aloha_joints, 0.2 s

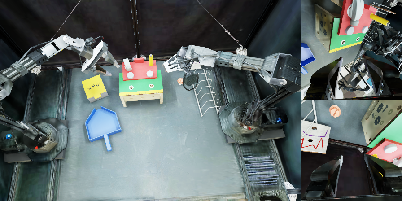R joints -33 -5 22 -17 52 -137, 263 -157 185, 39 18 -90, -38 92 1, 48. L joints 52 -3 17 -46 61 -38, 220 110 238, -15 -69 -70, 34 -70 62, 44. Camera -287 -20 983, 42 -2 -91, -9 -100 -2
[0.904, -0.054, 0.290, -0.799, 1.065, -0.668, 0.75, -0.578, -0.092, 0.379, -0.296, 0.914, -2.383, 0.81]

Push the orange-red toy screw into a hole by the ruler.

[0.904, -0.054, 0.290, -0.799, 1.065, -0.668, 0.75, -0.662, -0.085, 0.382, -0.159, 1.002, -2.481, 0.82]
